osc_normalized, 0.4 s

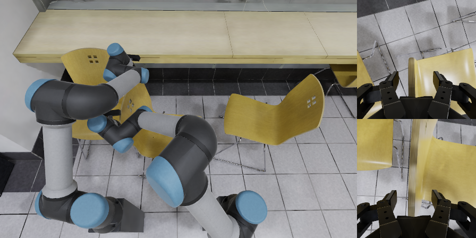R 415 273 56, 38 -8 -92, 5 -99 11, 56. L 764 206 64, 14 -27 -95, -35 -91 21, 56. Camera -81 -11 988, 51 -3 -86, -2 -100 2

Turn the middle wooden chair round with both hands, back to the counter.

[-0.042, 0.012, 0.094, 0.000, 0.000, 0.000, -0.31, -0.014, 0.032, 0.099, 0.000, 0.000, 0.000, -0.33]
